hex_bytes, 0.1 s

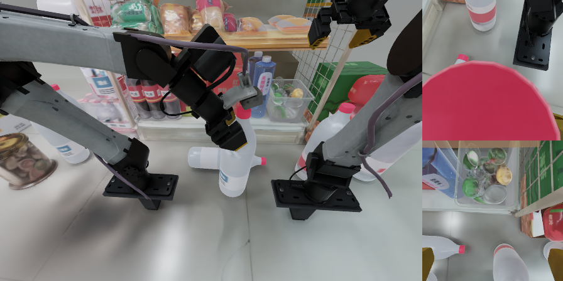R 333 99 495, 3 86 51, 100 0 -6, 94. L 57 246 304, 65 76 9, 13 0 -99, 74. Camera 549, -2 67 74, 100 4 0

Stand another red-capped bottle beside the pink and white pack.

80080080080080080000086A7FD7618017B3801A48
